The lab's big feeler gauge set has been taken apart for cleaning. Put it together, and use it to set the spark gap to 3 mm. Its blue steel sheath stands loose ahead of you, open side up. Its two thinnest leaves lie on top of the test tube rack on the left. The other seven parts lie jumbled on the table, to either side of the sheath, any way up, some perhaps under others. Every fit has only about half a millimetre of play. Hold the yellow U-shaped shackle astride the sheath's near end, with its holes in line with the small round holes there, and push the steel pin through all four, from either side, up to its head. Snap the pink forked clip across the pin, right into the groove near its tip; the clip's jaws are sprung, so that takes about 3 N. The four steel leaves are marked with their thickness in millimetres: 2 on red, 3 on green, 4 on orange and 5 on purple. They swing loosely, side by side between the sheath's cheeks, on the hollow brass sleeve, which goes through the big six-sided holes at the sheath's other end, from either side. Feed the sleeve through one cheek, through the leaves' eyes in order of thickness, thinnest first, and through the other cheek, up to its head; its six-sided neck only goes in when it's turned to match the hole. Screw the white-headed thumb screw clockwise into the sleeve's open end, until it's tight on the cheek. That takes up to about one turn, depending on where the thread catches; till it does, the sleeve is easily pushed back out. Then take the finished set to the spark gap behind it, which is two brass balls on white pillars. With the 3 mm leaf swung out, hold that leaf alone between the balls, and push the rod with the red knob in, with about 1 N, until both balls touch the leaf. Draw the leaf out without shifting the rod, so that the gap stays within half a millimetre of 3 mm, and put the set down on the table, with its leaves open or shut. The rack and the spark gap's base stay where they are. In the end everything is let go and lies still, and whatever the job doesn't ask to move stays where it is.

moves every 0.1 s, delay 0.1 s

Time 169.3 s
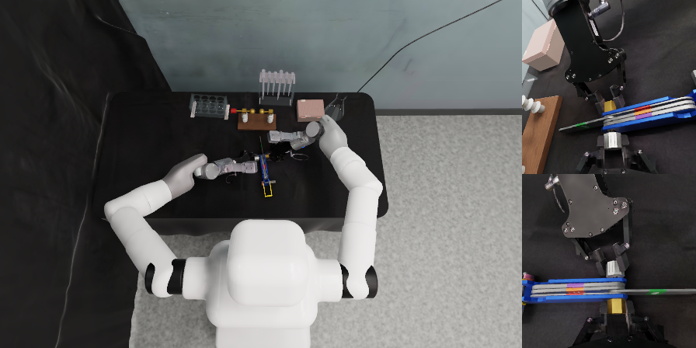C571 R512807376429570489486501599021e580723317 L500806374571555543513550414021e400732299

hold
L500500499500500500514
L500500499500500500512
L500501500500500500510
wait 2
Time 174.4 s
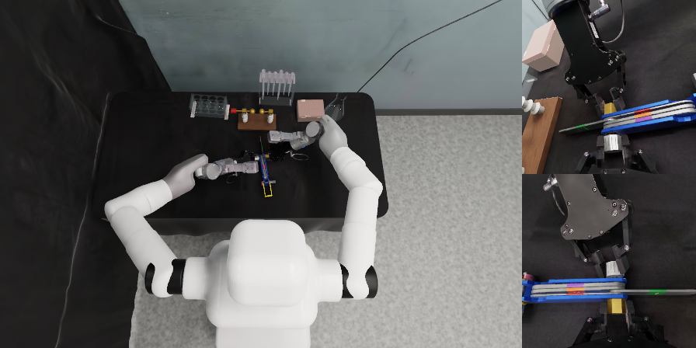C571 R512807376429570489486501599021e580723317 L501806374571556543514550414022e400732299

hold
L501500500500500500514
L501500500500500500511
L500500500500500500508
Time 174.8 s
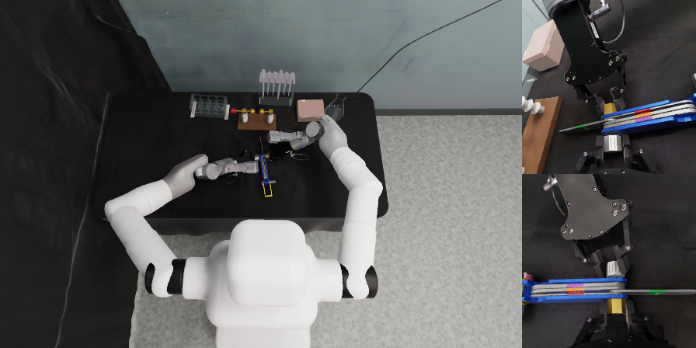C571 R512807376429570489486501599021e580723317 L501806374571555543514550414031e400732299

hold
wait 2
L499499501493500499500
L498499502485501498500
L498497506483500497500
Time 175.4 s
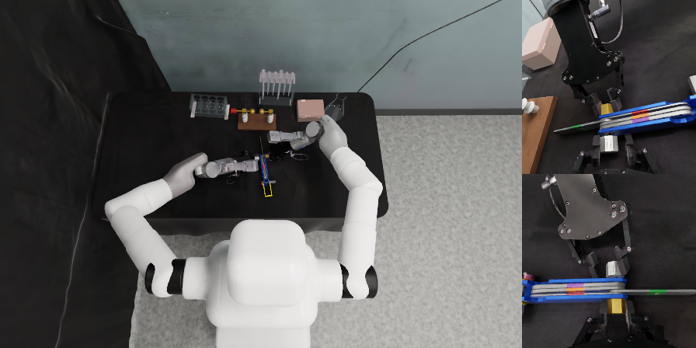C571 R512807376429570489486501599021e580723317 L501806373572559536514539409032e401732300

L498497506483499497500
L499498505484500498500
L499499505484500498500
L499499505483499497500
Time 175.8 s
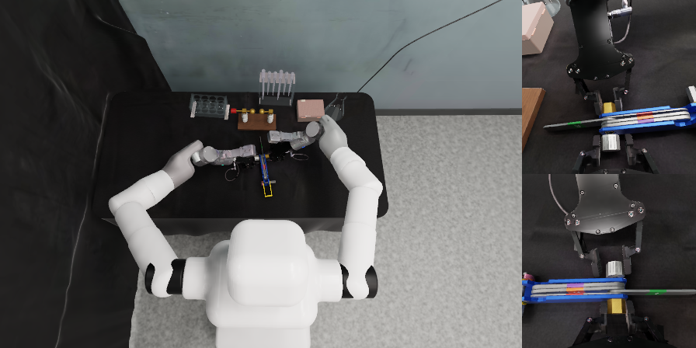C571 R512807376429570489486501599021e580723317 L501806373574563522514517402032e405731304

L499499505483499497500
L499499505483500497500
L500500505483500497500
L499500505483499498500
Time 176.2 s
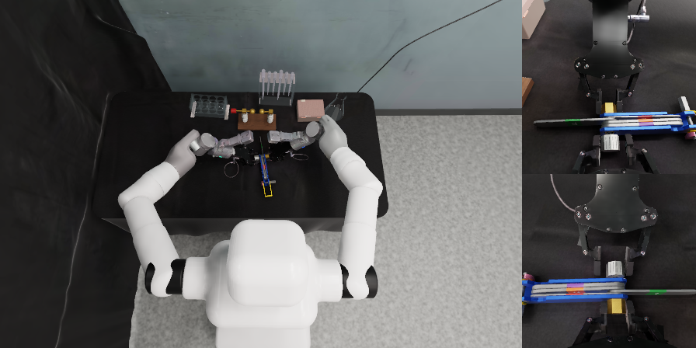C571 R512807376429570489486501599021e580723317 L501806374577563505514489402032e412731308

L499500504483499498500
L500499504483500498500
L500500503483500498500
L501500503491499499480
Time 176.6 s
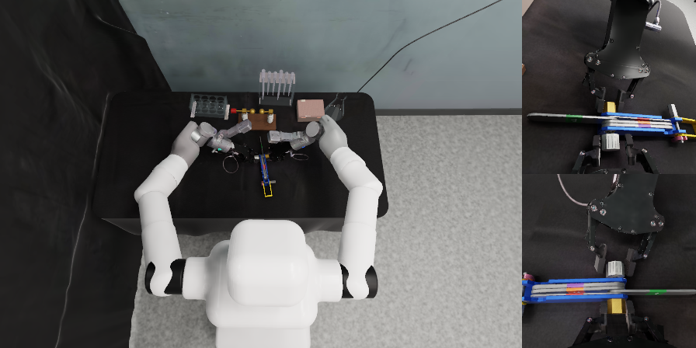C571 R512807376429570489486501599021e580723317 L501805374580558486513461409032e423732313

L500501503498499500480
L499500501500500500486
L499500500500500500491
L499500500500500500491
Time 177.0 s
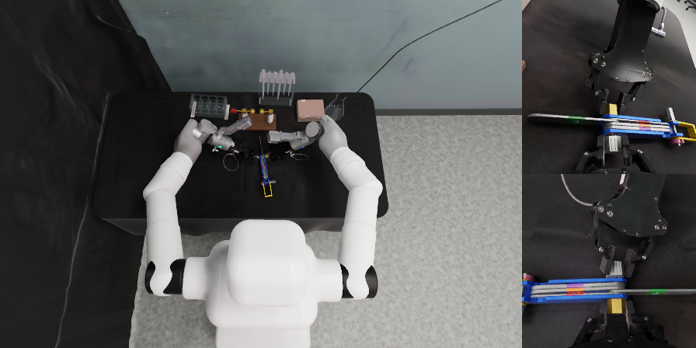C571 R512807376429570489486501599021e580723317 L501805374580558485513459410021e426732314

L499500500500500500491
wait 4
L500500499508500501490
L501499497515500503490
L500499496518500503490
L500499496518500502490
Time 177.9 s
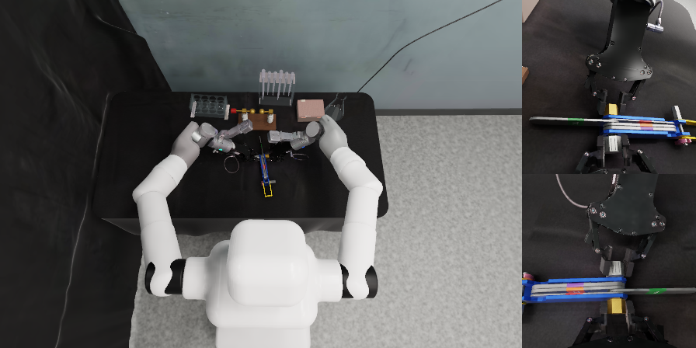C571 R512807376429570490486501599021e580723317 L501805375578562495515473405021e419731312

L500500496517500502490
L500500496517500503490
L500500496517501503490
L500500496517501503490
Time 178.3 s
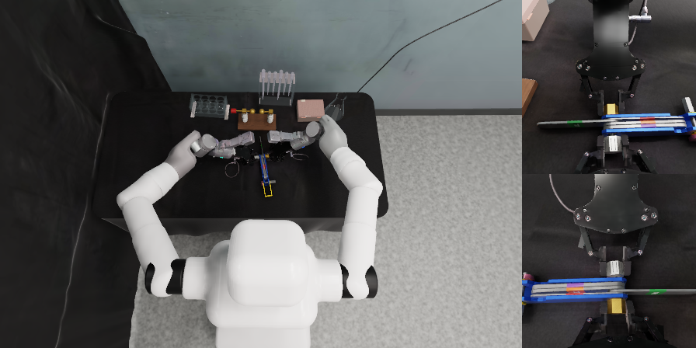C571 R512807376429570490486501599021e580723317 L501805374576564512516500401021e409731307

L501501497517500503490
L501501497517500502490
L501501497517500502490
L501501497517500503490
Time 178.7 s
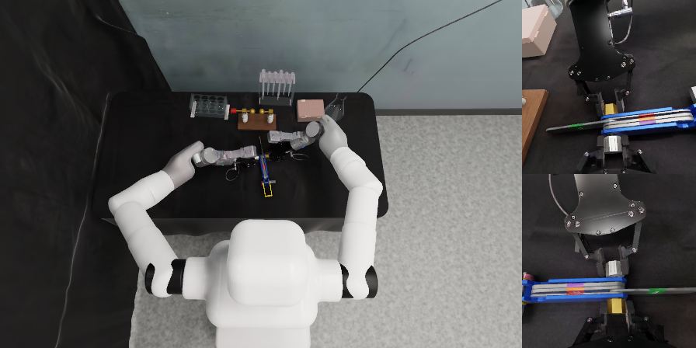C571 R512807376429570490486501599021e580723317 L501805374573561530515529406021e403731302

L501501498517500503490
L500500499517500503490
L500500499510500501490
hold
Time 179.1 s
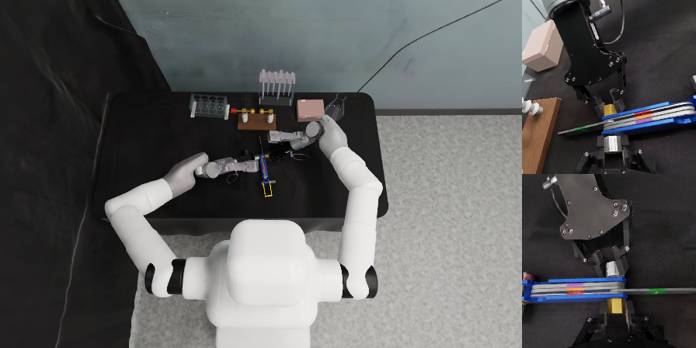C571 R512807376429570489486501599021e580723317 L501805374571556542513549414021e400732300

hold
hold
hold
L500500500500500500514
L500500500500500500512
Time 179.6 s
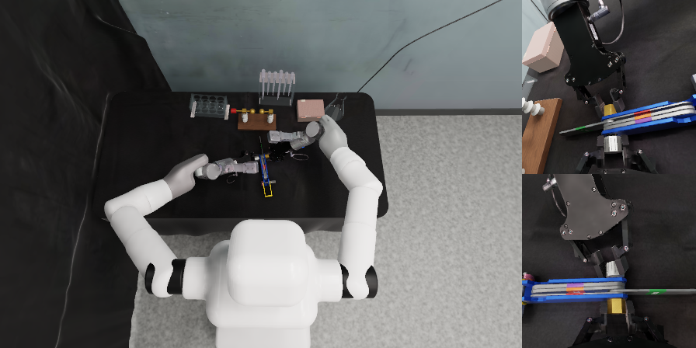C571 R512807376429570489486501599021e580723317 L501806374571555543513550414023e400732299

L500500500500500500509
hold
hold
hold
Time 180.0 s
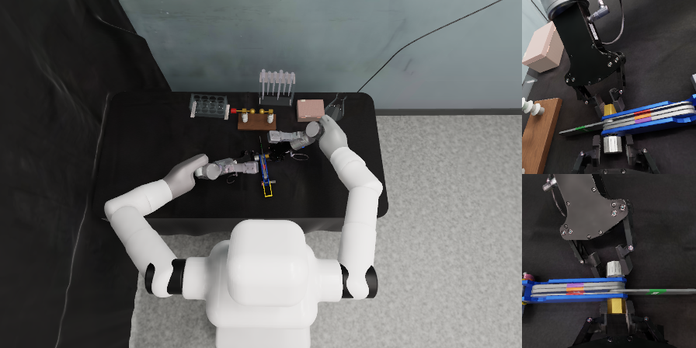C571 R512807376429570489486501599021e580723317 L501806374571555543513550414032e400732299

hold
L499499502492500499500
L498499503485499498500
L498497506484499497500
L500497504483500497500
L500498505483500497500
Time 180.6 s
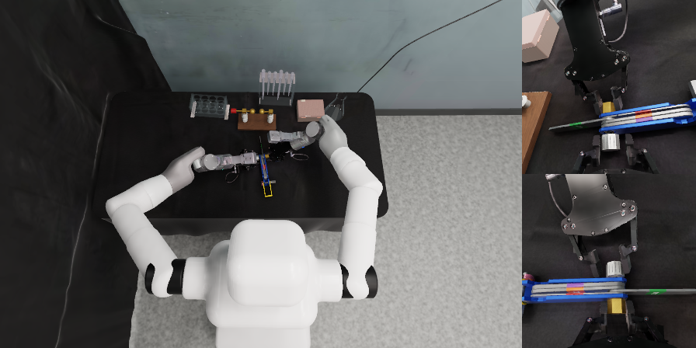C571 R512807376429570489486501599021e580723317 L500806373573561530515529406032e402731301

L501497506484500497500
L500498505483499497500
L501498505483499497500
L501499505483500497500
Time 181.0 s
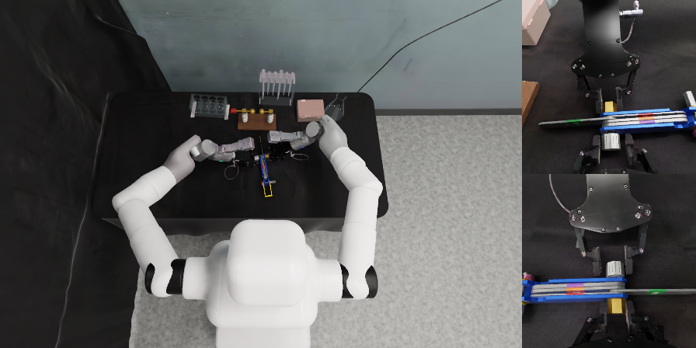C571 R512807376429570489486501599021e580723317 L500806374576564514515503401032e407731306

L501499504483500497500
L500499505484499498500
L501499505483499498500
L502498503483500497500
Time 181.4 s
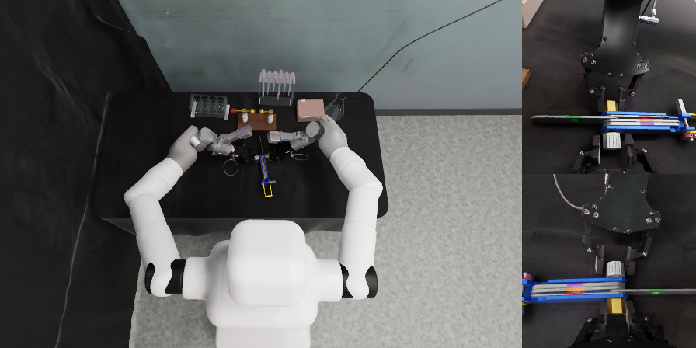C571 R512807376429570489486501599021e580723317 L500806374578562495515473405032e418731311

L501498502483500497500
L501500503490499498479
L501501503498499500479
L501500500500500500486
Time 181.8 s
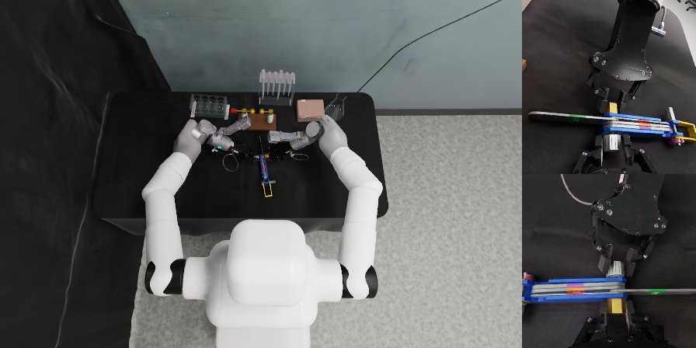C571 R512807376429570489486501599021e580723317 L500806374580558486514459410024e427732315

L500499500500500500490
L500500500500500500490
L501500500500500500490
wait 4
L501499498508500501490
L501499497515500503490
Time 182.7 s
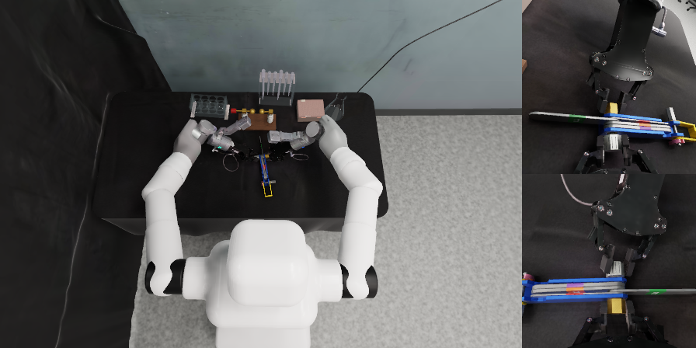C571 R512807376429570490486501599021e580723317 L501806375580560489515464408022e424732314

L499499496517500503490
L499499496517501502490
L500499496518501502490
L500500496518500503490
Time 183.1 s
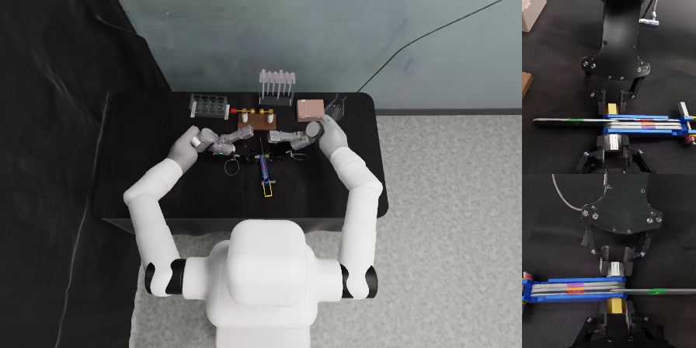C571 R512807376429570490486501599021e580723317 L501805375577563504516486402022e413731309

L500500496517500503490
L500500496517501503490
L500500496517501503490
L500500496517500502490
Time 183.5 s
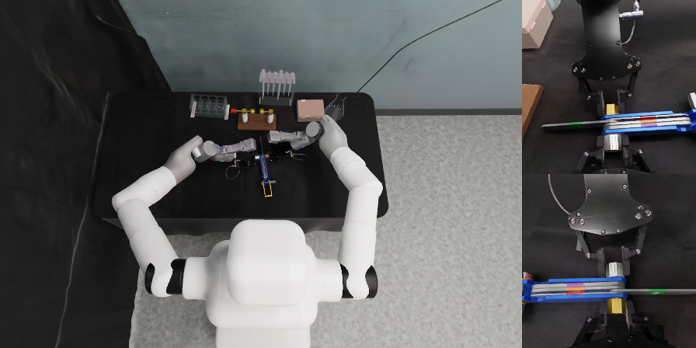C571 R512807376429570490486501599021e580723317 L501805374574564521516514402022e406730305

L500501496517500502490
L500501496517500503490
L500501498517501503490
L499500499517501502490
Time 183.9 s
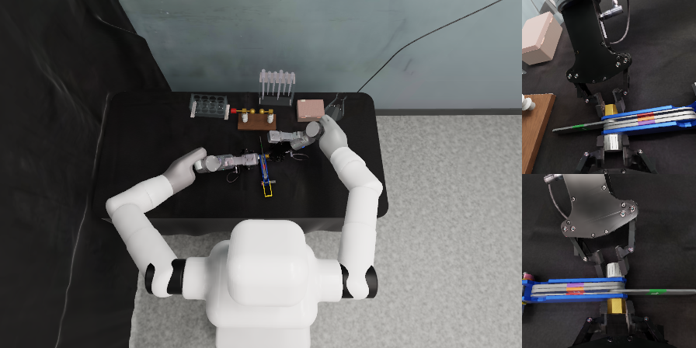C571 R512807376429570490486501599021e580723317 L501805374572559537515539409022e401731301

L499500499509500501490
hold
hold
hold
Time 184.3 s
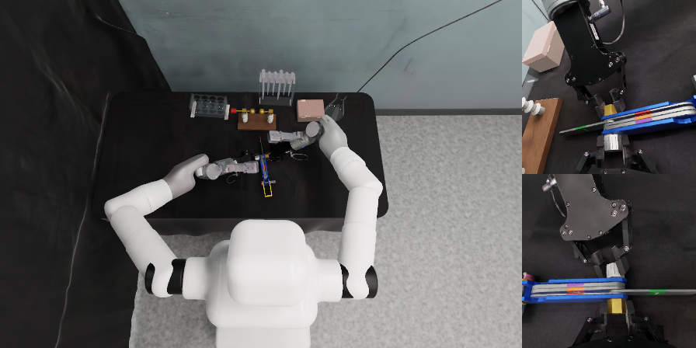C571 R512807376429570489486501599021e580723317 L501806374571555543514550414022e400732299

L499500500500500500514
L499500500500500500511
L500500500500500500508
hold
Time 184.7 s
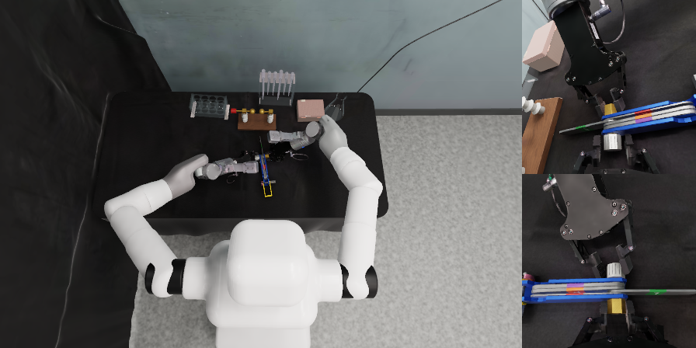C571 R512807376429570489486501599021e580723317 L501806374571555544514550414031e400732299

hold
hold
L500499501493500499500
L500499503485501498500
L499497507483500497500
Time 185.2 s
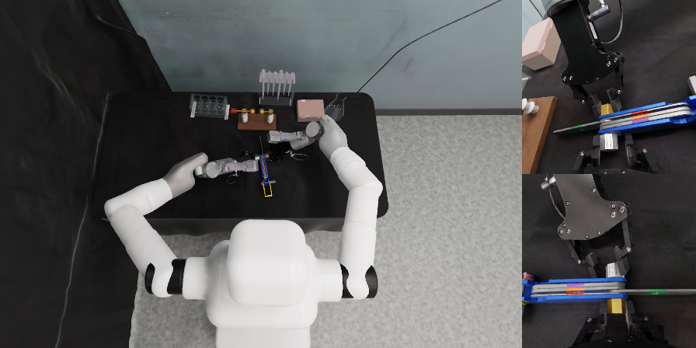C571 R512807376429570489486501599021e580723317 L501806373572558538514542410032e401731300

L499497507484500497500
L499498506484500498500
L499498506483499498500
L500498506483499497500
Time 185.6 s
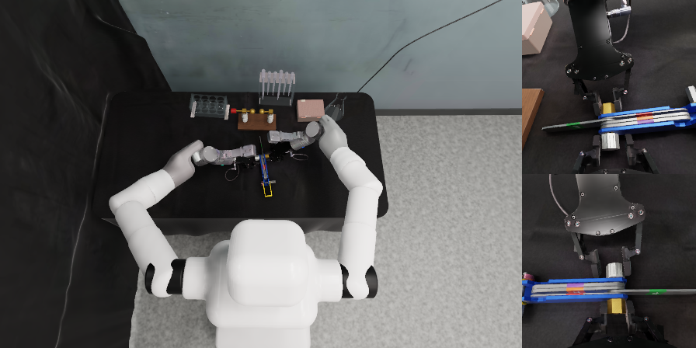C571 R512807376429570489486501599021e580723317 L501806373575564519514513402032e406730305

L500498506484499497500
L499499506484499497500
L500499505483500497500
L500500505483500498500
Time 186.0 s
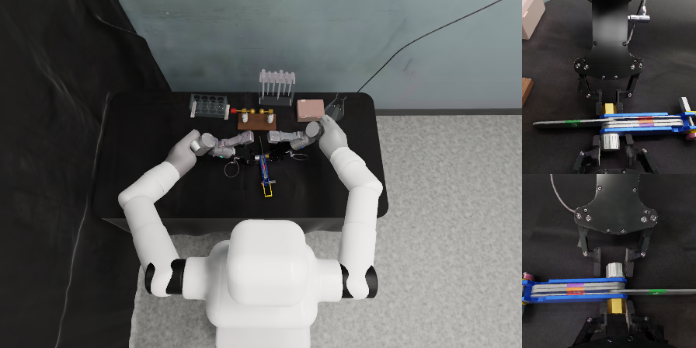C571 R512807376429570489486501599021e580723317 L501806374577563504514490402032e412731309

L500499506484499498500
L500499505483499498500
L500499503483499498500
L501500503491499499480
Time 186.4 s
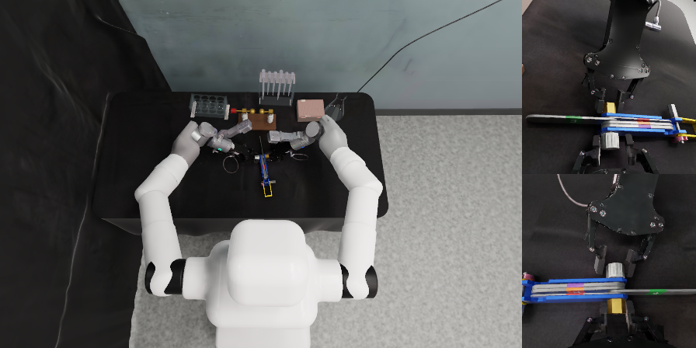C571 R512807376429570489486501599021e580723317 L501805374580559486513461409032e424732314

L500501504498499500480
L499500502500500500486
L500500501500500500491
L500500501500500500491
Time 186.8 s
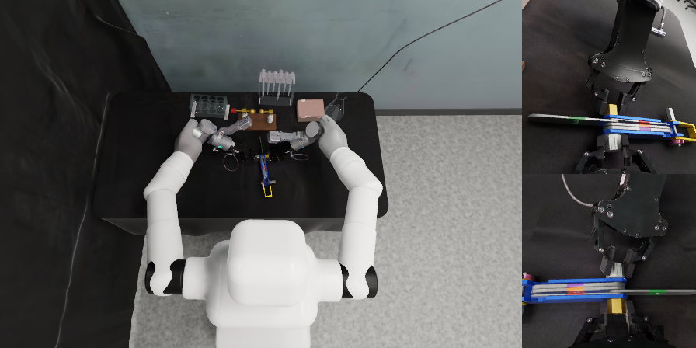C571 R512807376429570489486501599021e580723317 L501805374580558485513459410021e429732315

L500500501500500500491
hold
hold
hold
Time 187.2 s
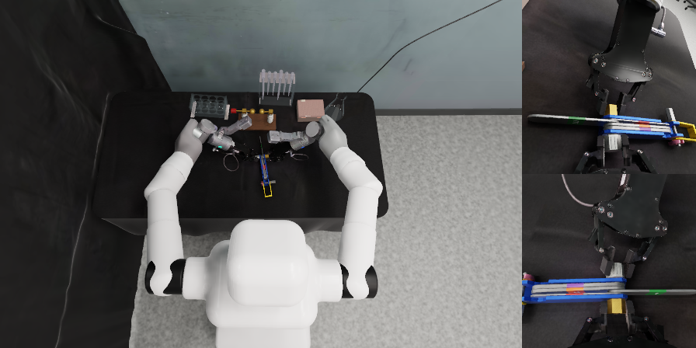C571 R512807376429570489486501599021e580723317 L501806374580558485513459410021e426732314

hold
L500500499508499501490
L501499497516499503490
R498500498 L499499495518500503490
R498500498 L499499495517501502490
L500500495517501502490
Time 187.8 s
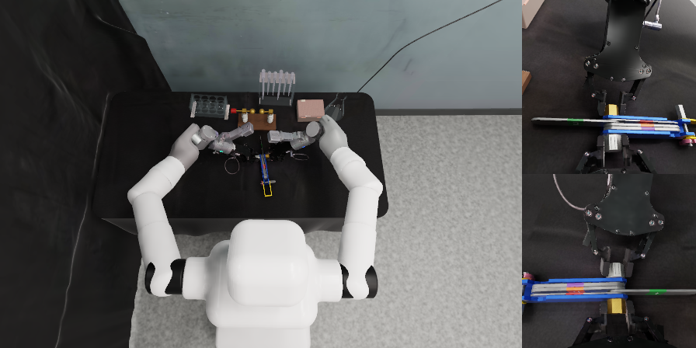C571 R512807376429570490486500599021e580723317 L501805375577563501515484403021e415731310

L500500496517501503490
L500500495517501503490
L500500496517500502490
L500501496517500502490
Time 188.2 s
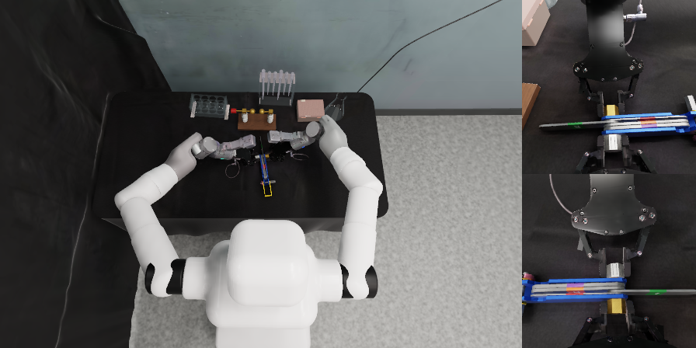C571 R512807376429570490486501599021e580723317 L501805374575564516515507401021e408730306

L501501496517500503490
L500501496517500503490
L500501496517500503490
L500501497516500502490
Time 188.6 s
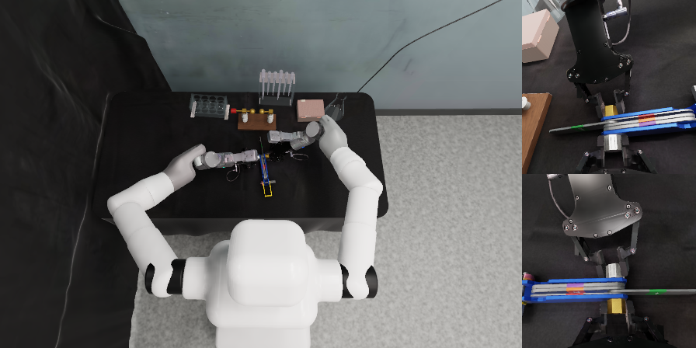C571 R512807376429570490486501599021e580723317 L501805374572560535514537408021e402731302

L500500499516501502490
L500501499509500502490
hold
hold
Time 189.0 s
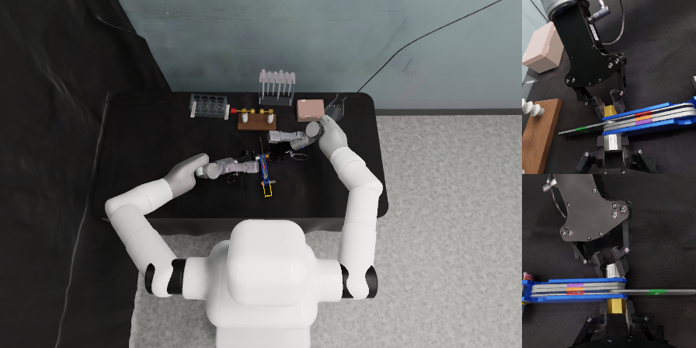C571 R512807376429570490486501599021e580723317 L502806374571556543513550414021e401731300

hold
hold
L500500500500500500514
L500500500500500500512
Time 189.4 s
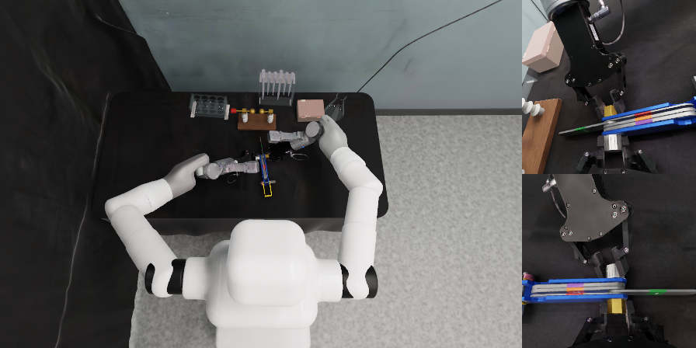C571 R512807376429570490486501599021e580723317 L502806374571556543513550414023e401731300

L500500500500500500509
hold
hold
hold
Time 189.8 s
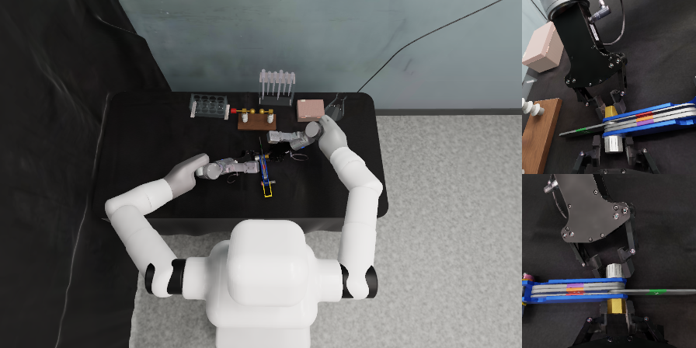C571 R511807376429570489486501599021e580723317 L502806374571556543513550414032e401731300

hold
L499499501493501499500
L499499503485501497500
L499497506483500497500
L501497505483500497500
L501497505484500497500
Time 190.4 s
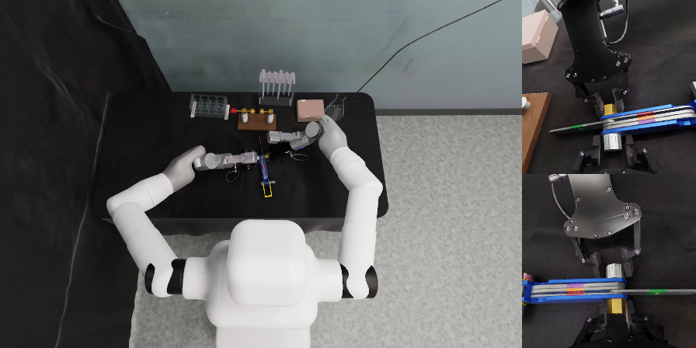C571 R511807376429570489486501599021e580723317 L501806374573561529514529405032e403731302

L500498505484500497500
L500498504483500498500
L500499504483499498500
L501498505483499497500
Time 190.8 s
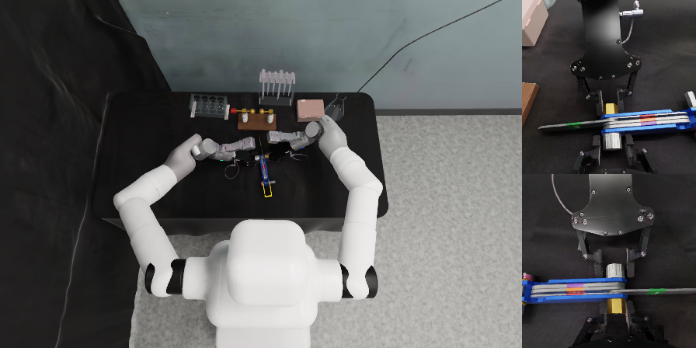C571 R511807376429570489486501599021e580723317 L501806374576564513514503401032e408730307

L501499504483500497500
L501499505483500497500
L501499504483499497500
L501499503483499498500
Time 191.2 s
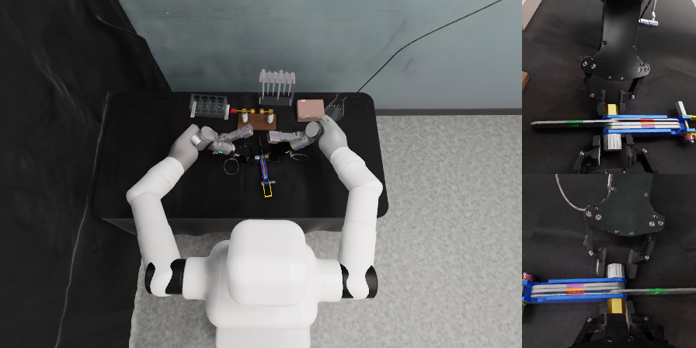C571 R511807376429570489486501599021e580723317 L501806374579562494514473405032e420731312

L501499502483500498500
L502499503491500499479
L502501503498499500479
L500500500500500500486
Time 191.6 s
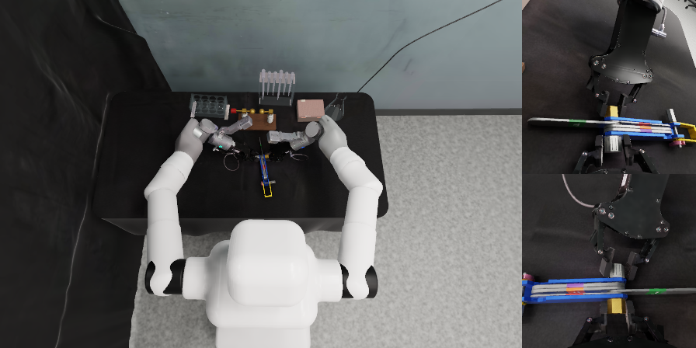C571 R511807376429570489486501599021e580723317 L501805375580559485513459410024e429732315

L500500500500500500491
L500500500500500500491
L500500500500500500491
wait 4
L500500499506500501490
L500499498512500502490
L499499496514501502490
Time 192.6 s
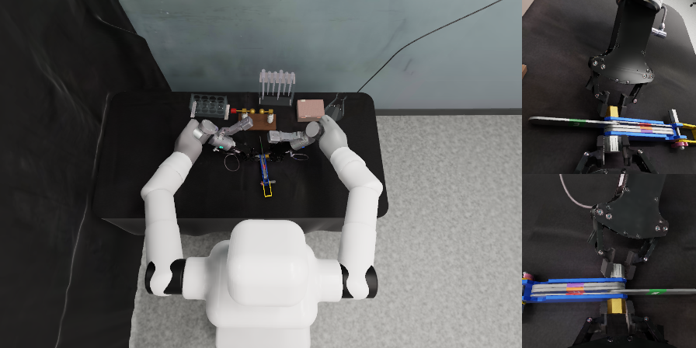C571 R512807376429570490486501599021e580723317 L502805375579560489514465407022e425731314

L499499497514500502490
L500500497513500502490
L499500496513501502490
L499500497513501502490
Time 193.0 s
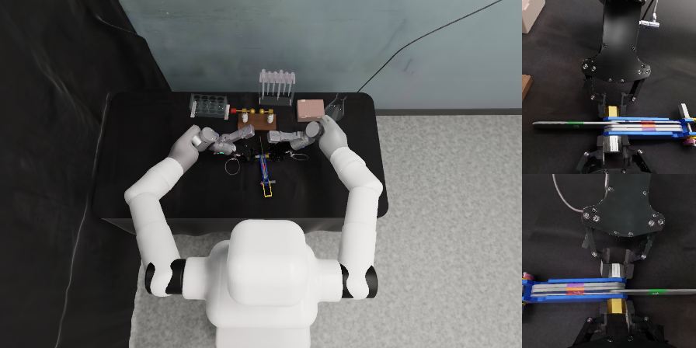C571 R512807376429570490486501599021e580723317 L502805375577564502515485402022e414730310

L500500497513500502490
L500500497514500502490
L500500497514501502490
L499501497513500502490
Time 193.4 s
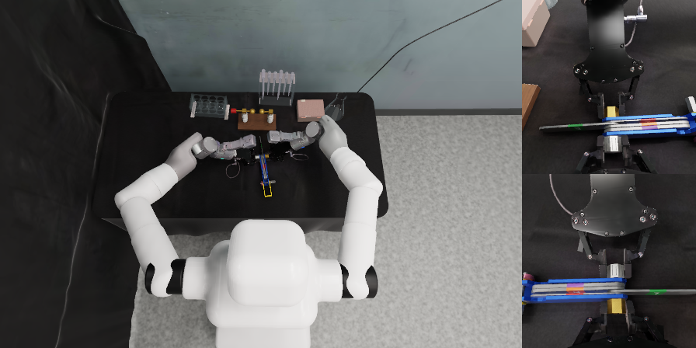C571 R512807376429570490486501599021e580723317 L502805375575564517515509401022e407730306

L499501497513500502490
L500501497513500502490
L500501497513500502490
L500500500500500500490
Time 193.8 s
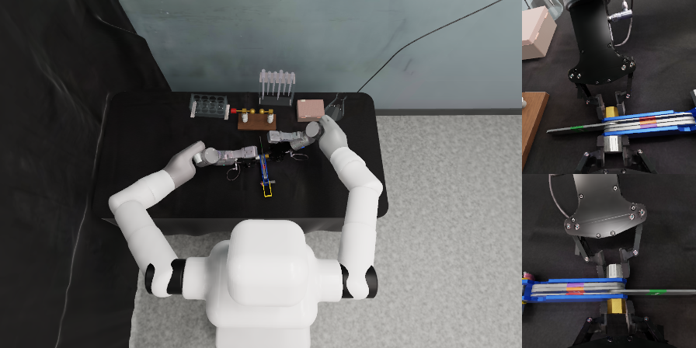C571 R512807376429570490486501599021e580723317 L502805374573562528514527405022e404730304

L500500500500500500490
L500500502504500501490
hold
hold
